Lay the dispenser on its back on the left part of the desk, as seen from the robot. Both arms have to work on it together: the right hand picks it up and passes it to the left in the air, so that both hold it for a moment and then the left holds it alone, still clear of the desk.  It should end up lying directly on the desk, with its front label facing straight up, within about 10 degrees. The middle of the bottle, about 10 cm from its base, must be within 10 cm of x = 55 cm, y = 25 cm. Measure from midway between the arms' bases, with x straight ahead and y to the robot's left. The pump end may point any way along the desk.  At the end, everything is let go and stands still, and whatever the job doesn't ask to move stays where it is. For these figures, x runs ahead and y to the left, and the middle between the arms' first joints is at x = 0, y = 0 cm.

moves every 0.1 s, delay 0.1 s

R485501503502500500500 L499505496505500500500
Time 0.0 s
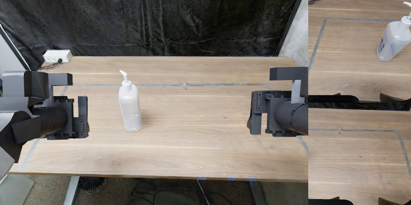C546 R570603326504566575600498497073 L443608327500570572600501499075

R470502505504499500500 L499511492511500500500
R469505504 L499517485508501500500
R469511500501502501500 L498527482504501500500
R469516499501504500500 L497529486504501500500
R463519499500503500500 L497532484505501500500
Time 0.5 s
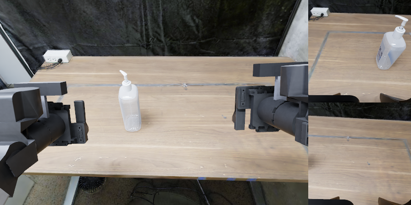C546 R556600330499558581600498502073 L443607326500554584600501499075

R462520498500504500500 L497531483506501500500
R464521500500505500500 L497530483506501500500
R464525501499505499500 L497531483505501501500
R464528501498505498500 L498532484505501501500
R464528501498505498500 L498532485505501501500
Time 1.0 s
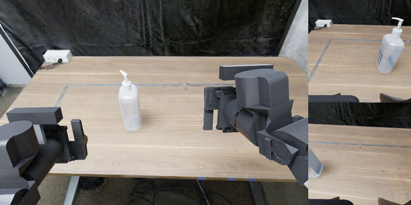C546 R537600331496552586600500504073 L442612322500537593600501499075

R464526501499504498500 L497533485505501500500
R464523502500504498500 L497533485506501500500
R463520503501504498500 L498533485506502500500
R462517504501504498500 L499534485505502500500
R461512506503504499500 L500530489
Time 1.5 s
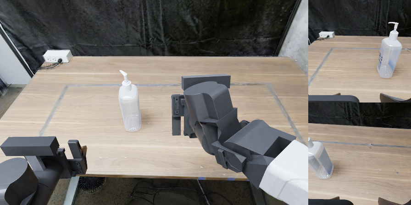C546 R520606332496550586600499505073 L441616317501519598600501499075

R460507507505504500500 L501526493497501500500
R460507507505503500500 L500522496495501500500
R460509507504503499500 L500521496495501500500
R460511507504503499500 L500521496495501500500
R459511508505503499500 L499521496495500500500
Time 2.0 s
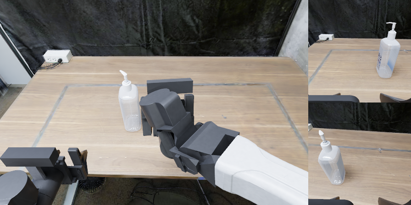C546 R501606335495543590600500506073 L442618316502517598600501498075

R459511509505502499500 L499521496495500501500
R460512510505502498500 L499521496495500501500
R464513510505502498500 L499521496495500500500
R474513507504502498500 L499522496494500500500
R481513509504501497500 L499522496494500500500
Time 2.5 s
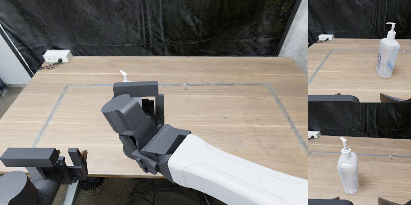C546 R485608339494535593600502506073 L442618316502517599600501498075

R485513511504501497500 L499521496495500500500
R486513512503500496500 L499522496494500500500
R488516509502500494500 L499522496494500500500
R489516508502500495500 L499522497494500500500
R491515506501500495500 L499522497494500500500
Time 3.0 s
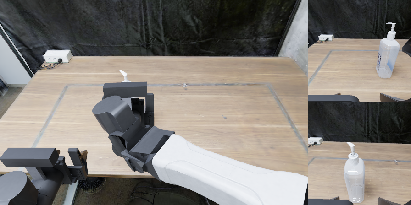C546 R480608344494528596600503506073 L442617316502517599600501498075

R491515505501499495500 L499522496494500500500
R491514505501499496500 L499522496494500500500
R491515505501500495500 L499522497494500500500
R492516504500500495500 L499522497494500500500
R494515502499500495500 L499522496494500500500
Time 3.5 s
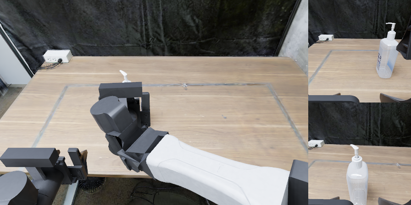C546 R477609346493525597600502506073 L442617316502517599600501498075

R496514500499500496500 L499522496494500500500
R496512500499500497500 L499522497494500500500
R496513499499500497500 L499522497494500500500
R497513499499500496500 L499522496494500500500
R497514499499500496500 L499522496494500500500
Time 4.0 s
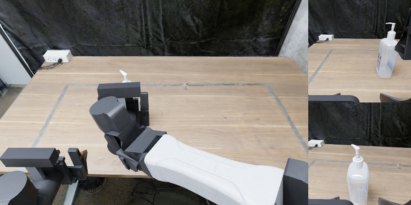C546 R477609347493525597600502507073 L442617316502517599600501498075

R497514499499500496500 L499522497494500500500
R497514499498500496500 L499522497494500500500
R497515499498500496500 L499522496494500500500
R497515499498500497500 L499522496494500500500
R497515499498500496500 L499522497494500500500
R497515499498500496500 L499522497494500500500
R497515499498500496500 L499522496494500500500
R497515499498500496500 L499522496494500500500
R497515499498500496500 L499522497494500500500
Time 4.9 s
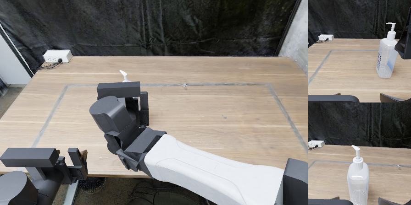C546 R477609347493525597600501507073 L442617316502517599600501498075

R498513498498500497500 L499522497494500500500
R499509498 L499522496494500500500
R499504498 L499522496494500500500
R500503499 L499522497494500500500
R500503499 L499522497494500500500
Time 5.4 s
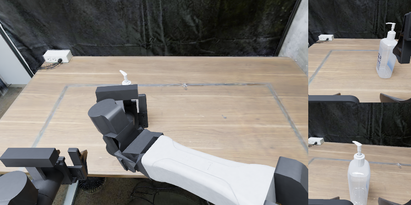C546 R476611347494526596600499507073 L442617316502517599600501498075

R500503499 L499522496494500500500
R500503498 L499522496494500500500
R500503499 L499522497494500500500
R500503499 L499522497494500500500
R500503499 L499522496494500500500
R498511510500502500500 L499522496494500500500
R497519521501504500500 L499522497494500500500
R497523533501504500500 L499522497494500500500
R501521538 L499522496494500500500
R506511536 L499522496494500500500
R505503533 L499522497494500500500
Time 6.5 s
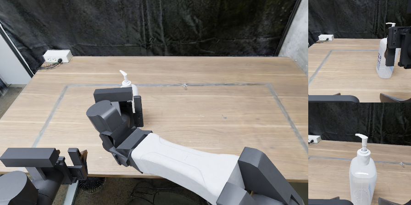C546 R474620357498526596600497503073 L442617316502517599600501498075

R501500528 L499522497494500500500
R498501524501498502500 L499522496494500500500
R499505521 L499522496494500500500
R500506517 L499522497494500500500
R501504516 L499522497494500500500
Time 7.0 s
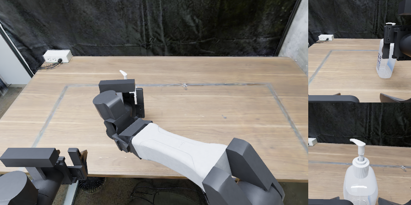C546 R474621365498525597600499503073 L442617316502517599600501498075

R501502514 L499522496494500500500
R501501515 L499522496494500500500
R502502514 L499522497494500500500
R501504514 L499522497494500500500
R501505512 L499522496494500500500
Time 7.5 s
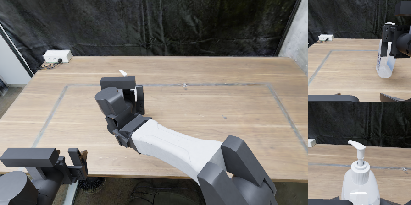C546 R474621369498524597600499502073 L442617316502517599600501498075

R501505509 L499522496494500500500
R501505506 L499522497494500500500
R501504505 L499522497494500500500
R501504505 L499522496494500500500
R501503504 L499522496494500500500
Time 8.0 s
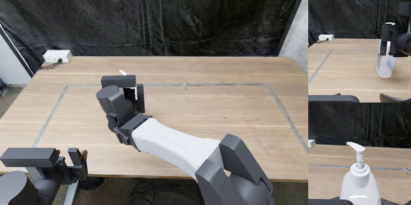C546 R474621370498524597600499502073 L442617316502517599600501498075

R501502502 L499522497494500500500
L499522497494500500500
L499522496494500500500
L499522496494500500500
L499522497494500500500
L499522497494500500500
L499522496494500500500
L499522496494500500500
L499522497494500500500
L499522497494500500500
L499522496494500500500
L499522496494500500500
L499522497494500500500
L499522497494500500500
L499522496494500500500
L499522496494500500500
L499522497494500500500
L499522497494500500500
L499522496494500500500
L499522496494500500500
R500500500500500500460 L499522497494500500500
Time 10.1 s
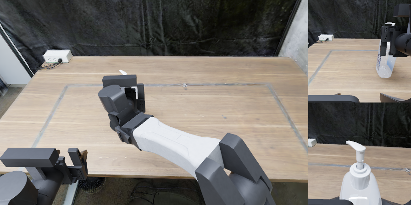C546 R474622371496525597600500504073 L442617316502517599600501498075

R501500500500500500460 L499522497494500500500
R500500500500500500460 L499522496494500500500
R500500500500500500460 L499522496494500500500
R500500500500500500460 L499522497494500500500
R501488499 L514520497497500500500
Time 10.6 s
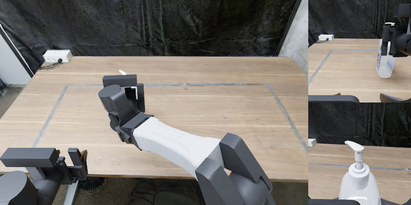C546 R474622371496525597600500504066 L442617316502517599600501498075

R502475499 L529518498499500500500
R502469499 L530518497
R505459498500501502490 L524518496498494500500
R508448496500501503490 L523518497499491500500
R511437496501502505490 L527519496499491500500
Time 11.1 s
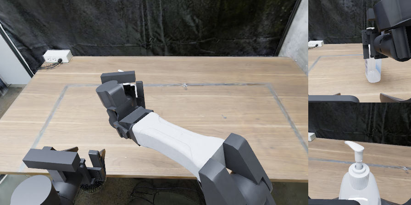C546 R475621369497534594600493505066 L459613316511508599599501489075

R508437498504502507490 L513524496496490501500
R512428497504503509490 L510525496496489502500
R508430498506503511490 L502522497496490502500
R511422496506504512490 L512520496497492503500
R508426497508503512490 L505518497497493503500
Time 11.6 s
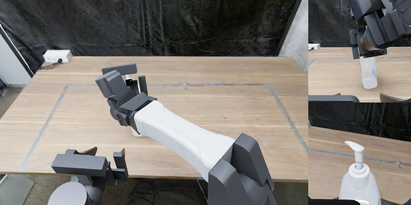C546 R479618367500544590599489506066 L469614316507505600600501493075

R512421495507504512490 L515516497498494503500
R510427496508503512490 L507513498499494502500
R508430498509503512490 L505514498498495503500
R515431493507503511490 L511508498500495502500
R523429487503504509490 L526506498501496502500
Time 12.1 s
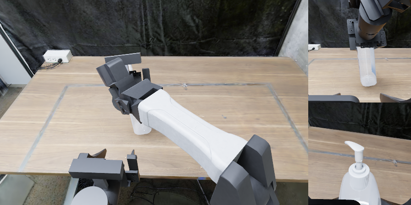C546 R482612365500549587599490505066 L476615315505503600600500495075

R520431490506504510490 L520508498500497504500
R520424492508504512490 L519505499501495504500
R516430492508504512490 L511504500501495504500
R522435487505504511490 L522504501501496505500
R527439484503504511490 L527504502503496505500
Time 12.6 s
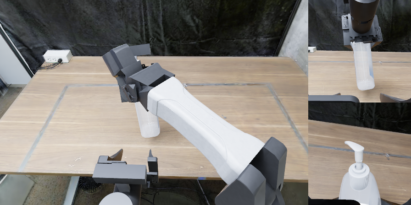C546 R489606361503556583599490503066 L487614315505499600600499495075

R531442481502504510490 L533504502504497505500
R526442486505504510490 L523508501502496507500
R521445489507503510490 L516512505500496508500
R517453488506503509490 L512511509500496507500
R516460487505502508490 L512511510500497506500
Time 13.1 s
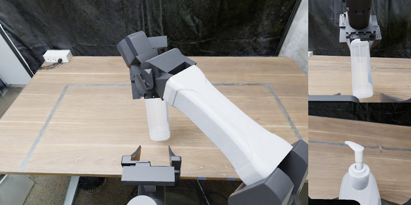C546 R499601356504563577600493501066 L500612317503491600600498497075

R515466488504502506490 L510512509500498506500
R514471489504502505490 L508512507500498506500
R513473490504503505490 L507512506499499506500
R513473490504503505490 L506511506499499506500
R512472491504503505490 L506511506499499504500
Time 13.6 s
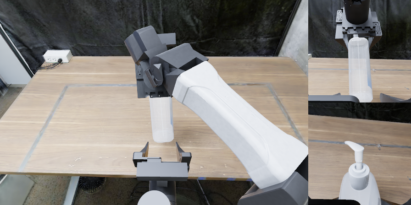C546 R502600354504566575600494500066 L505613320503489599600500497075

R513471491505502505490 L506511506499499504500
R512470491505502505490 L505512505499499504500
R510469492506502505490 L503511504499499504500
R507468494507502505490 L501511503499499505500
R507469494507502504490 L499511502499499505500
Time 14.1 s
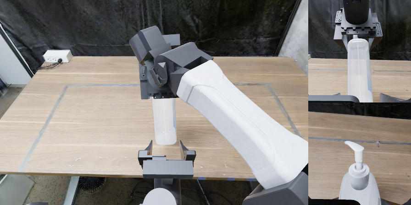C546 R504600353504568573600495500066 L507613321503488599600499497075

R507470494507502504490 L499511502498499504500
R507470494507502504490 L499511502498499504500
R507470494507502504490 L499511502498499504500
R506470495507502504490 L499511502498499504500
R506470495507502504490 L499511502498499504500
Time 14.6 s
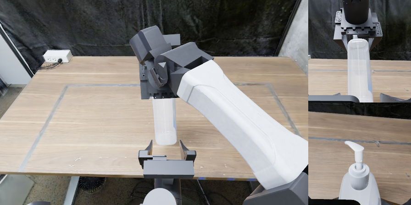C546 R504600352503568573600495500066 L507613321503488599600500497075

R506472496507502504490 L499510502498499504500
R505475496506502503490 L499511502498499504500
R505477497505502503490 L499511502498499504500
R504478497505502503490 L499511502498499504500
R504478498506502503490 L499511502498499504500
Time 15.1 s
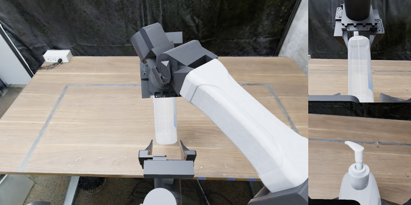C546 R505599352503567574600495500066 L507613321503488599600500497075

R504477498506502503490 L499511502498499504500
R504477498506502503490 L499511502498499504500
R504477498506502503490 L499509501498499503500
R504477498506502503490 L498506501
R504477498506502503490 L498503501
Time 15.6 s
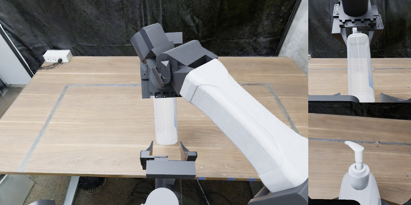C546 R505599352503567574600495500066 L507615321503490599600503497075

R504477498506502503490 L498502501
R504477498506502503490 L498502501
R504479499506502503490 L498502501
R503484500505502502490 L498502501
R502492500503501501490 L498502501
